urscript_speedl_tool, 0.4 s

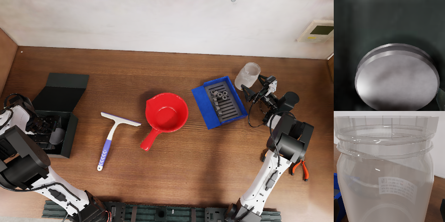R 394 842 497, -57 4 82, 82 1 57, 94. L -471 875 243, 5 100 -5, 4 5 100, 94. Camera 901, 1 92 38, 100 -1 0

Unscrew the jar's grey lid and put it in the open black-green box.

speedl(in_tool([0.056, -0.016, -0.083, -0.01, -0.10, 0.03]), a=5) # right
rq_move(1) # right
speedl(in_tool([-0.005, -0.006, -0.137, -0.02, 0.02, 0.00]), a=5) # left
rq_move(0) # left
